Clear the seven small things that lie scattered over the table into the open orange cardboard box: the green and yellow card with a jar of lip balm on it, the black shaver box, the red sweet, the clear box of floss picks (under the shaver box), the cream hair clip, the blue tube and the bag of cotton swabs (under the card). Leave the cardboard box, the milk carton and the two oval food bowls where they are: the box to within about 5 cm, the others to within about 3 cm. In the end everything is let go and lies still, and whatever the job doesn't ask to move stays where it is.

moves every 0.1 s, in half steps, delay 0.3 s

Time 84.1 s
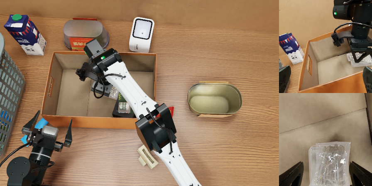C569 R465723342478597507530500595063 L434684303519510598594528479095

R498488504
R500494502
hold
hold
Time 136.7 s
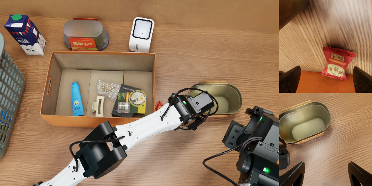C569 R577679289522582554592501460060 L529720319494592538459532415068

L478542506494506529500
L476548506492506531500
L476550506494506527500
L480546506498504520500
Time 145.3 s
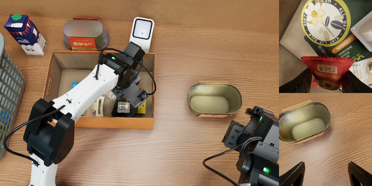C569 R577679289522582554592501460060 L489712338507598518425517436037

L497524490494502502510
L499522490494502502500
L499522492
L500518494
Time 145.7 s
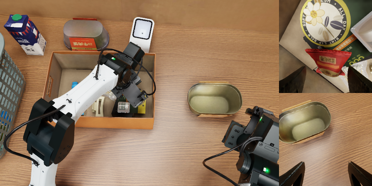C569 R577679289522582554592501460060 L489712338507598518425517436054

L500518494
L500516496
L500514498
L502510498
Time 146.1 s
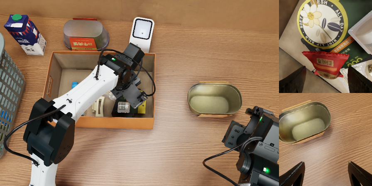C569 R577679289522582554592501460060 L488713337507598517424516437054

L502504500
hold
hold
hold
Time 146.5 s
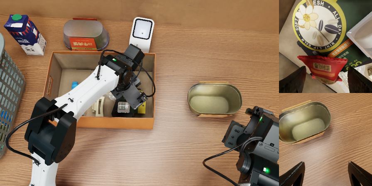C569 R577679289522582554592501460060 L488715337506599515424515436054

L504478504506500496500
L504456506509500493500
L504422502511500491500
L502388500515500491500
L493352487517500489500
L489330483521500486500
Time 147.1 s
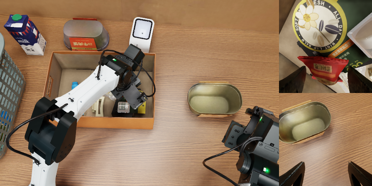C569 R577679289522582554592501460060 L488715337506599515424515436054

L480336470519500488500
L475352460517500489500
L472380456513500491500
L472398456511498493500
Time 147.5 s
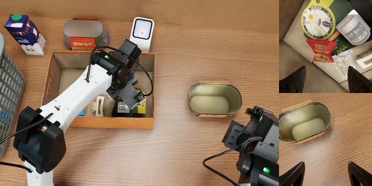C569 R577679289522582554592501460060 L485700333508598517424517437054

L482430469509498493500
L491456483508500495500
L495474490
L495480490
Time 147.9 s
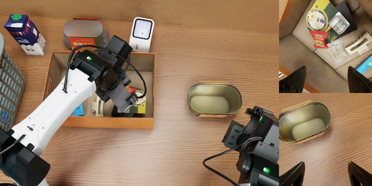C569 R577679289522582554592501460060 L481684326510597521425522437054

L495480490
L495480490
L495482490
L498484494
L498492496
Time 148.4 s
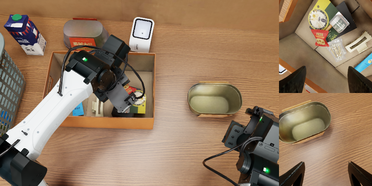C569 R577679289522582554592501460060 L481682326511597522425523438054

hold
hold
hold
hold
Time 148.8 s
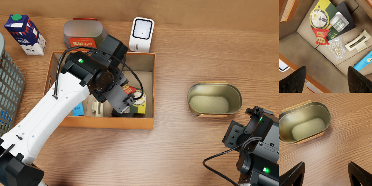C569 R577679289522582554592501460060 L480679325512596524425525438054

hold
hold
hold
hold
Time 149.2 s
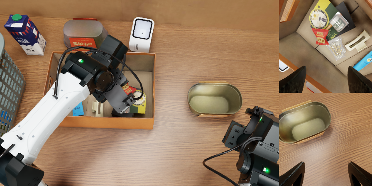C569 R577679289522582554592501460060 L480680325512596524425525438054

hold
hold
hold
hold
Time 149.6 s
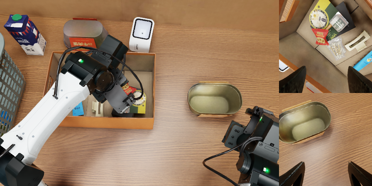C569 R577679289522582554592501460060 L480680325512596524425525438054

hold
hold
hold
hold
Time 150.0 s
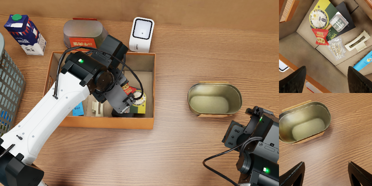C569 R577679289522582554592501460060 L480680325512596524425525438054

done
